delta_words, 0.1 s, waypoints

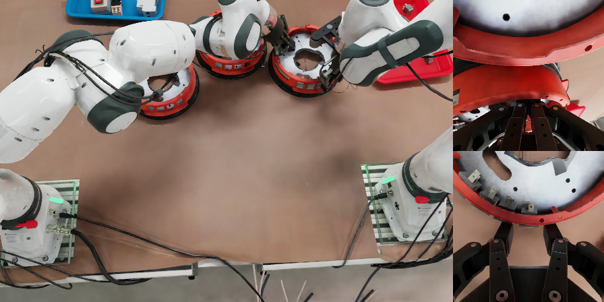R 317 1022 593, 0 100 0, 80 0 60, 42. L 200 1035 733, 54 83 16, 7 -24 97, 0. Camera 1085, 0 94 34, 100 0 0

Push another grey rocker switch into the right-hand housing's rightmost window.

R right 11 near 17 cw 4 close 1 L left 13 down 25 near 10 tipnear 2 cw 1 tipleft 2 close 1
